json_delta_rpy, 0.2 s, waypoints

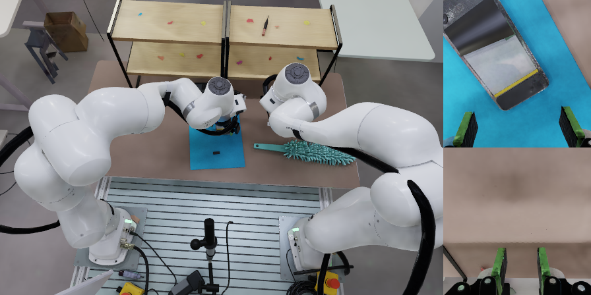R 465 -232 117, 28 0 -96, -1 100 0, 36. L 387 -24 46, 13 -4 -99, -40 -92 -1, 87. Camera -170 -28 1041, 43 0 -90, 4 -100 2

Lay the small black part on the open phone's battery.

{"right": {"position": {"x": 0.0, "y": 0.1, "z": 0.1}, "grip": 0.42}, "left": {"position": {"x": -22.7, "y": 5.4, "z": 2.0}, "rotation": {"roll": -0.2, "pitch": 0.7, "yaw": -16.0}, "grip": 1.00}}
